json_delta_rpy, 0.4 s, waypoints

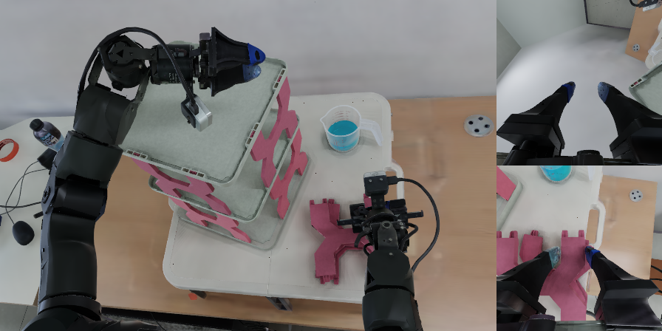R 384 -210 59, 63 11 -77, 17 -99 0, 41. L 427 -38 494, 21 -92 -32, 22 36 -90, 40. Camera -3 -203 993, 44 27 -86, 14 -96 -23

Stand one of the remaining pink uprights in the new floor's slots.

{"right": {"position": {"x": 35.5, "y": -1.4, "z": 148.4}, "rotation": {"roll": 7.4, "pitch": -3.2, "yaw": -3.4}, "grip": 0.00}, "left": {"position": {"x": -0.1, "y": 0.2, "z": -0.1}}}
